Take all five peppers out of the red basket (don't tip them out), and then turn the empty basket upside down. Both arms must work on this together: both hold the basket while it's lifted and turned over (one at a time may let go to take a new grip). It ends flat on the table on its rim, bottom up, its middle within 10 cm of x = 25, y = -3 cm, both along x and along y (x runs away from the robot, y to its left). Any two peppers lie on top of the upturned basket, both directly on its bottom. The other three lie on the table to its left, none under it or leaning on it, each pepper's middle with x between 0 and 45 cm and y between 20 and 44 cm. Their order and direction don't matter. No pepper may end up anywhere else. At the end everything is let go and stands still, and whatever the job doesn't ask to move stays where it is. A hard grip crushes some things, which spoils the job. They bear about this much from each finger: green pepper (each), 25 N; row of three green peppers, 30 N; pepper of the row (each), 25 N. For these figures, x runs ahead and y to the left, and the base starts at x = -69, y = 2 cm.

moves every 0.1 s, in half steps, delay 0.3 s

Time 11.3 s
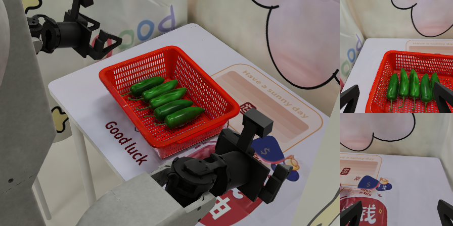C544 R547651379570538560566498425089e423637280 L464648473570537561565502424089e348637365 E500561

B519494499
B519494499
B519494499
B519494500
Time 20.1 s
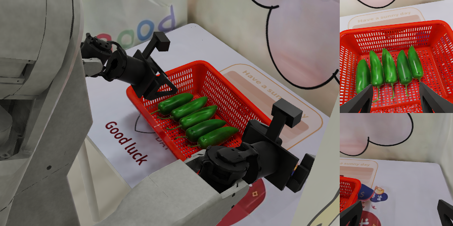C544 R558651384570538560565498424089e434637285 L500668447573561531540499408055e357640397 E500561

L499498504
L499498504
hold
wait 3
L510506495
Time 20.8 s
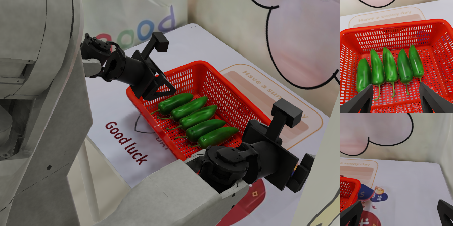C544 R558651384570538560565498424089e434637285 L499668447573561532540499408055e357640397 E500561

L519512490
L537530479
L556540464500500500500
L564546461
L564542463
L548528476
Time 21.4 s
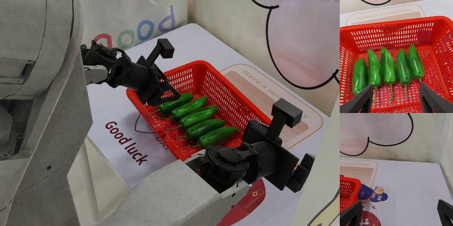C544 R558651384570538560565498424089e434637285 L506676443571562532541500409055e363642396 E500561

L533518484
L518504492e513500506
L508498497e505498510
L503496500
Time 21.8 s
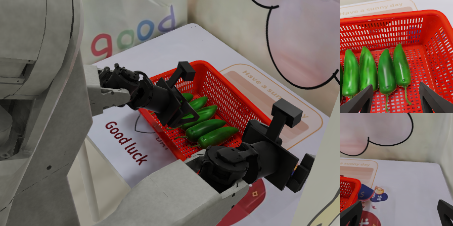C544 R558651384570538560565498424089e434637285 L514683439571563532541499409055e370644394 E500561

hold
L500496497
L501496496
L500496497
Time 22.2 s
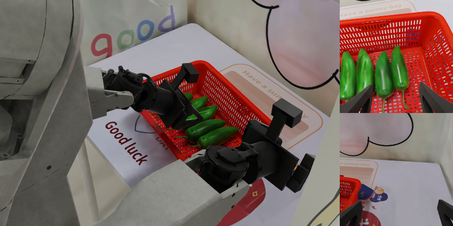C544 R558651384570538560565498424089e434637285 L515682439572562532541500409055e372645394 E500561

L500496497
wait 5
L513510503498498506500
L524522506495494509500
L552546511490490518500
L576560511484486524500
L582562516486486522500
L578556518490488518500
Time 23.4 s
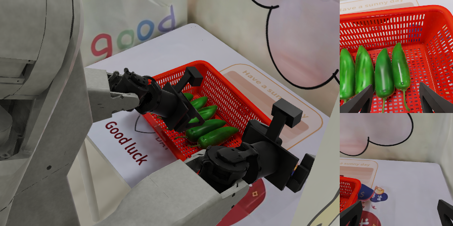C544 R558651384570538560565498424089e434637285 L518689439566568532544501410055e379646393 E500561

L555550511492492512500e576498522
L532546512495496506500e543498533
L514532518
L504522514
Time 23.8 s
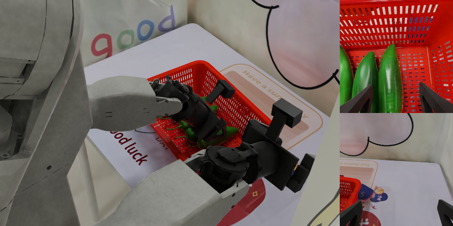C544 R558651384570538560565498424089e434637285 L533702441553579531551499414055e398647392 E500561

L507520504
L511524496
L511528494e510496522
L509524492e507498525
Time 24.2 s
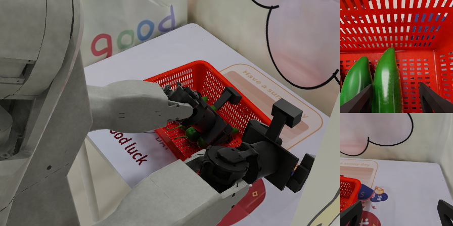C544 R558651384570538560565498424089e434637285 L534707444552579532552500414055e403647396 E500561

L507512498500502500495
L499502513503498500495
L498496509500498500492
L500494503500500500492
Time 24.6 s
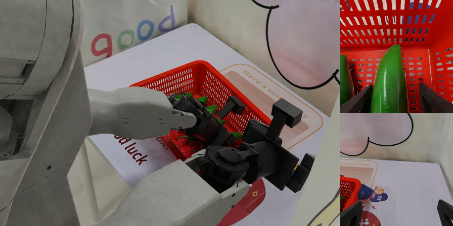C544 R558651384570538560565498424089e434637285 L537712441553579530551499414054e404647398 E500561

L499496504500500500492e497498516
L500496503500500500492e497498519
L500488506500500500492
L502482504500500500492
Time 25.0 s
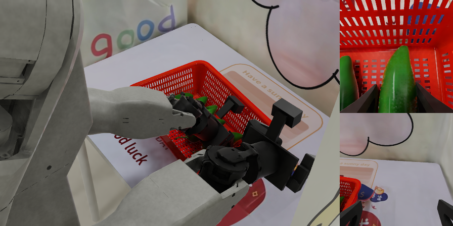C544 R558651384570538560565498424089e434637285 L536713442552579531551500414040e404647400 E500561

L501462499501500499492
L500448500504500496492
L501418499506500487495
L497406497509500484495e460498512
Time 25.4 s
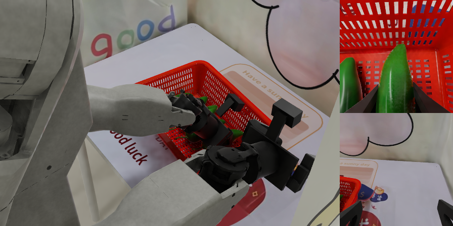C544 R558651384570538560565498424089e434637285 L536709443552579532551500414036e403647401 E500561

L494400498512500481506e456498517
L496400496512502481500
L498424496509500484500
L499450492506500490500
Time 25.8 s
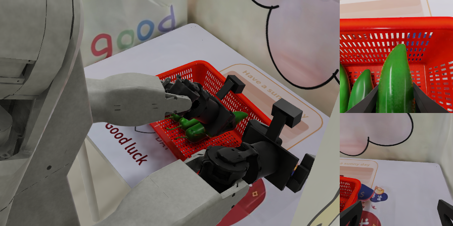C544 R558651384570538560565498424089e434637285 L537691443561571537552500414035e398647401 E500561

L498482490
L498494490
L498498493
L500498494
